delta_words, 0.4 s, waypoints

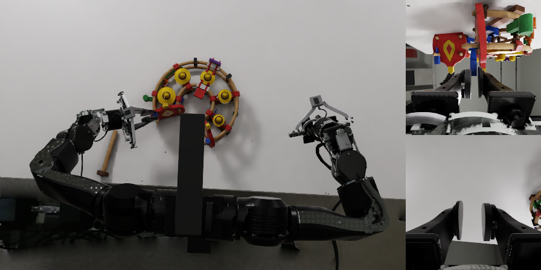R 308 1412 255, -8 89 46, -98 1 -19, 25. L -145 1450 277, 90 36 23, -24 -2 97, 10. Camera 1560, 0 99 15, 100 0 0

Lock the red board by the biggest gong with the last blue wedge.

R right 0 tipaway 0 open 1 L down 4 tipaway 0 close 10
